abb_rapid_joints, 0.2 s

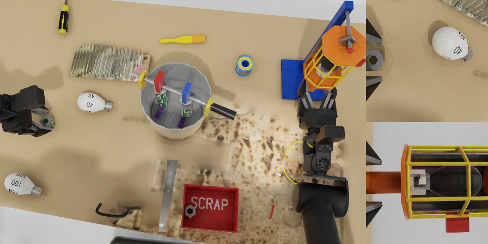R joints -15 -16 16 -47 -25 -43 5, 574 -305 111, 99 6 14, 7 -100 -1, 51. L joints -50 70 -78 -77 26 6 -49, 418 406 35, 13 -40 -91, -95 -31 0, 46. Camera 159 1 1087, 27 3 -96, 10 -99 0
T_ROB_R: MoveAbsJ [-15.4,-16.5,16.2,-46.8,-25.3,-42.6,4.8], vmax, fine, tool0;
T_ROB_R: g_MoveTo 51.3;
T_ROB_L: MoveAbsJ [-49.6,70.4,-78.2,-77.4,25.9,5.9,-49.4], vmax, fine, tool0;
T_ROB_L: g_MoveTo 45.9;

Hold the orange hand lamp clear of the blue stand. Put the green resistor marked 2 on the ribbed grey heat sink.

T_ROB_R: MoveAbsJ [-18.6,-15.2,16.1,-42.2,-25.3,-44.1,6.1], vmax, fine, tool0;
T_ROB_R: g_MoveTo 10.8;
T_ROB_L: MoveAbsJ [-49.1,69.0,-78.5,-75.8,25.7,5.2,-48.8], vmax, fine, tool0;
T_ROB_L: g_MoveTo 2.2;
